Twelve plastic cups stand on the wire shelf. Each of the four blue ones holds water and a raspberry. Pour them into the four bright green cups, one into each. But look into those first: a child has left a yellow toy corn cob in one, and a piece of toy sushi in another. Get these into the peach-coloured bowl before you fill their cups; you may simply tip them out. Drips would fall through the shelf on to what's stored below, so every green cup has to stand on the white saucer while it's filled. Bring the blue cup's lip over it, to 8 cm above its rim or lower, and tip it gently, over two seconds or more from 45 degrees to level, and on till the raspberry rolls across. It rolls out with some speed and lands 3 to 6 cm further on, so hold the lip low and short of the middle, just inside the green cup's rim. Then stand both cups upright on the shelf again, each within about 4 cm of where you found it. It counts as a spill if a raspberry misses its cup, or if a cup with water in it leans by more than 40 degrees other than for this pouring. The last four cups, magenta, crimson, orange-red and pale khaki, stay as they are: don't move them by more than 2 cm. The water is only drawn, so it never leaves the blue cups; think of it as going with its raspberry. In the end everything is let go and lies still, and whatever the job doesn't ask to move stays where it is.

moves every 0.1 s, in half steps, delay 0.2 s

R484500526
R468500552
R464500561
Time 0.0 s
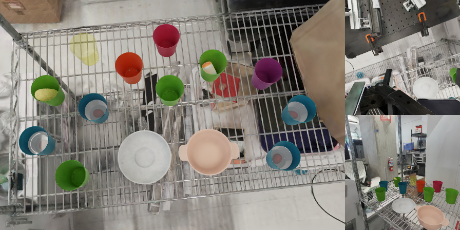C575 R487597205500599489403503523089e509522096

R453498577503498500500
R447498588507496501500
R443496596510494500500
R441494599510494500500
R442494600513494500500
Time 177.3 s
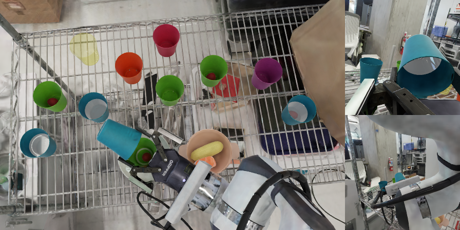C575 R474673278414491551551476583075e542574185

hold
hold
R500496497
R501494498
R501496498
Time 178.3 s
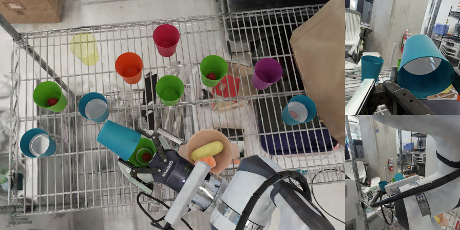C575 R474673278414493550550475583075e541573185

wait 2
R497504503493500492490
R495506506490500484490
R489506507484500469490
R485502509479500460490
R484498507475500454490
R483496505473500450490
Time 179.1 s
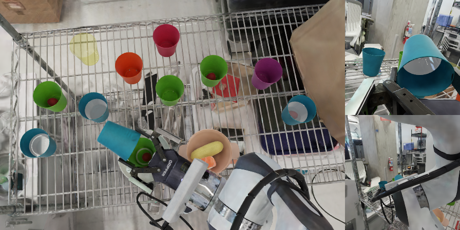C575 R473676279414504550548474584075e538570185

R486498501473502450490
R487502500473502450490
R491504498475502451490
R493504497475500451490
R495504496475498451490
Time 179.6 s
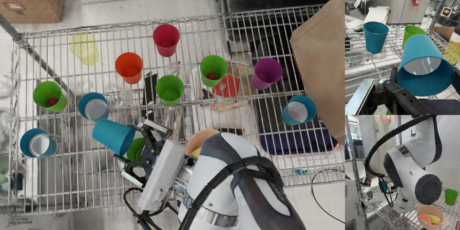C575 R470676281421538548540473588075e525556181

R497502497476498450490
R497500500479498450490
R496498502482496449490
R496498502482496449490
R497498503482496449490
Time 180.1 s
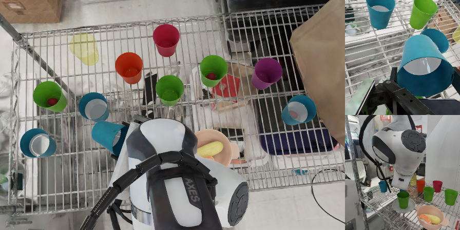C575 R469676281441571538529475592075e511548176

R500500503480496448490
R502500501480496448490
R527476499488484454490
R552450496496474461490
R580452493499468473490
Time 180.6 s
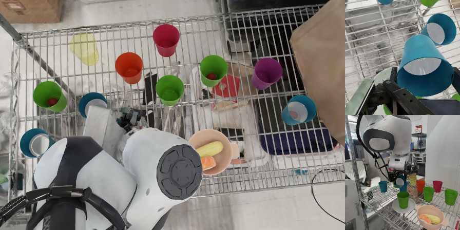C575 R469673281466590528517476596075e499544172

R601462484498468477490
R604478476497466482490
R601496474497464482490
R597504473497462482490
R593510475497462482490
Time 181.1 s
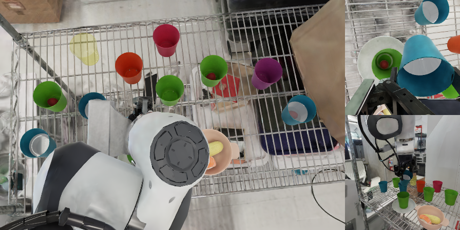C575 R483664282476593527500472596075e498540167

R593512475497460482490
R594512476497460482490
R593512477497460482490
R594510479497460482490
R594510479497460482490
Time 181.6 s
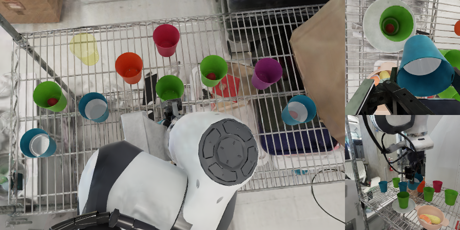C575 R501663281483595525480472594075e502539166

R593512477497460482490
R593512477497460482490
R596512477497460482490
R594512479497460482490
R596512480497460482490
